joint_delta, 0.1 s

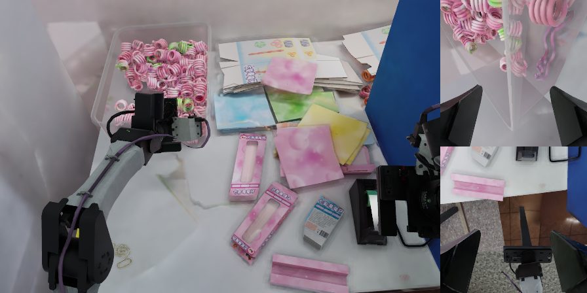R joints 13 86 110 -87 6 12, 274 -258 303, 47 0 -88, -2 -100 -1, 87. L joints -9 137 121 -22 -10 82, 647 268 138, 79 5 -61, -61 -3 -79, 86. Camera 6 -7 855, 61 9 -79, 5 -100 -7

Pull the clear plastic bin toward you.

L505524530487504501501
